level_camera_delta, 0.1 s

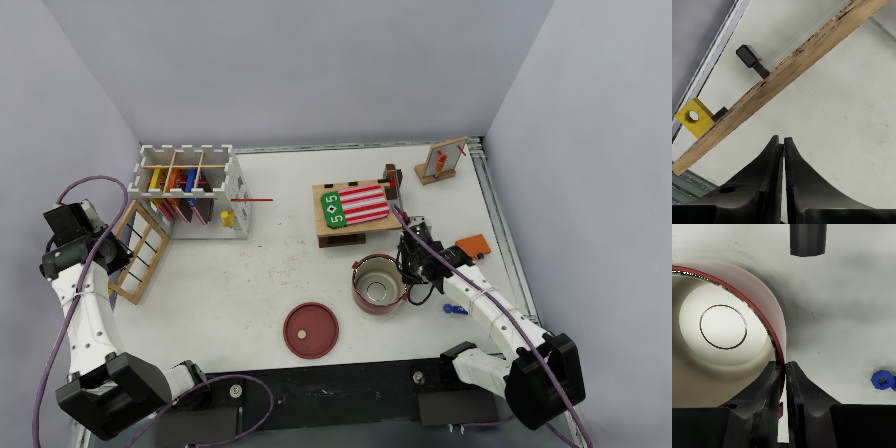R 179 889 349, -7 89 44, 100 5 7, 2. L -505 782 342, -35 82 45, 78 0 62, 0. Camera 995, -1 87 49, 100 1 0

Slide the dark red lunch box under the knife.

R507500502500497499498 L500500500500500500501
